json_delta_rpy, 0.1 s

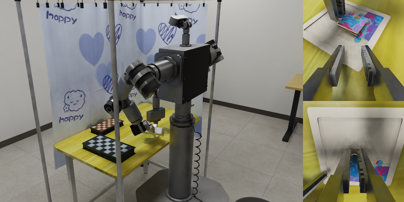R 268 -86 28, 0 1 -100, -21 -98 -1, 8. L 227 -34 18, 26 -75 -61, -94 -33 0, 20. Camera -761 1381 901, 55 -76 -34, -81 -59 0

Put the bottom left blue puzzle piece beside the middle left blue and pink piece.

{"right": {"position": {"x": 4.0, "y": 1.0, "z": 3.4}, "rotation": {"roll": 1.0, "pitch": -0.1, "yaw": -4.6}, "grip": 0.06}, "left": {"grip": 0.26}}
